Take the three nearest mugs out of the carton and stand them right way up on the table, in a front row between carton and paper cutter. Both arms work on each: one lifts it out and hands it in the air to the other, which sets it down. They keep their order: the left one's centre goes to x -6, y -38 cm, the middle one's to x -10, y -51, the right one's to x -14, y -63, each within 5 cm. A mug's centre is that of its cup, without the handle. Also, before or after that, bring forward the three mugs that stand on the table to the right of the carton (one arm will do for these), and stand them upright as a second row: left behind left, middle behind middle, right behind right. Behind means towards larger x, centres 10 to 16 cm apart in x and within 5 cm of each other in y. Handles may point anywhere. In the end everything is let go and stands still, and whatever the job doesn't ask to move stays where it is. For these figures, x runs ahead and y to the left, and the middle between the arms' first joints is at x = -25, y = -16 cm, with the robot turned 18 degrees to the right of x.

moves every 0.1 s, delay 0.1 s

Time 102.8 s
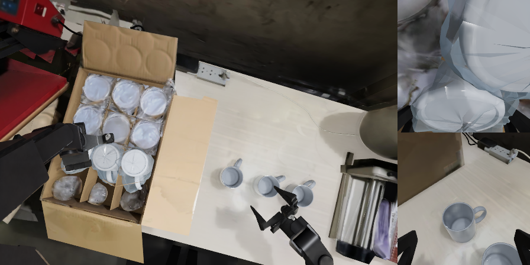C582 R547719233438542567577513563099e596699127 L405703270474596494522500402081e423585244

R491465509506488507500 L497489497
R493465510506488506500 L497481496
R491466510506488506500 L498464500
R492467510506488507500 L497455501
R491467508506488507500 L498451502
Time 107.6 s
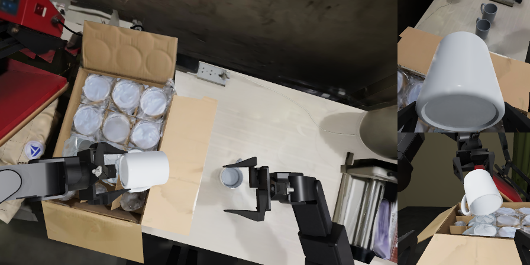C582 R510659243401485501500507600099e594694185 L457655253571570508510501400081e385571207

R488501504 L519505480497504491490
R489503504498500499500 L523500484499503488490
R487501501500498500500 L524501481499505488490
R491502501 L514504483498504494490
R494503502 L512503484497503495490
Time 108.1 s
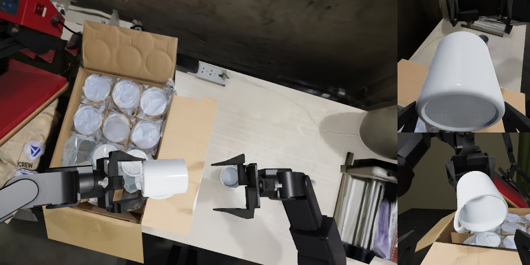C582 R504657244402483498496507600099e590696190 L468654248583555506506500400081e382576212

R494504502 L513501487499503494490
R493503501 L513502486498503494490
R494503500 L510504486497503495490
R495502499500499500500 L510503487498503495490
R495502499 L508503488498502496490
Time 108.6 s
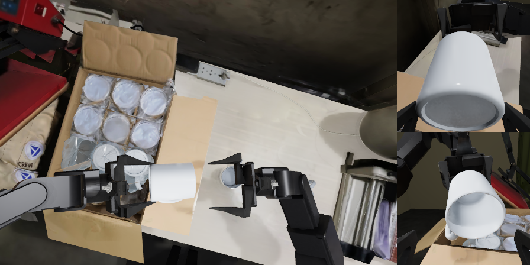C582 R502657245402483498497508600099e589696191 L472652247588547506506501400081e382578214

R494503499 L508503487498503497490
R494503500 L509502487498503496490
R494503499 L508502488498503496490
R495503498 L505504489498503498490
R497503498 L503504491
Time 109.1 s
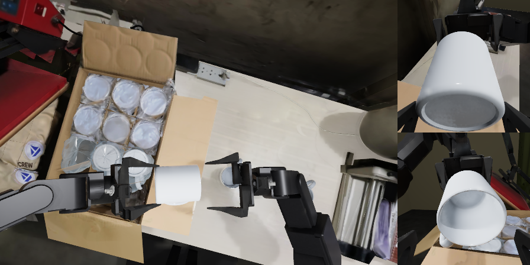C582 R501657245402482498497507600099e588697192 L475652245590543505505501400081e382579216

R497503499 L502504491
R497504499 L502503491
R498503499 L502503491
R498502499 L501503494
R499502500 L501502497
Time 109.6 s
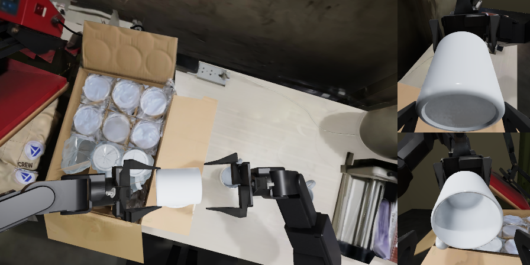C582 R500657244402483498496507600099e588697192 L475653244590543503503500400081e382579217

L501500498
hold
hold
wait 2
R498500499
R495499499
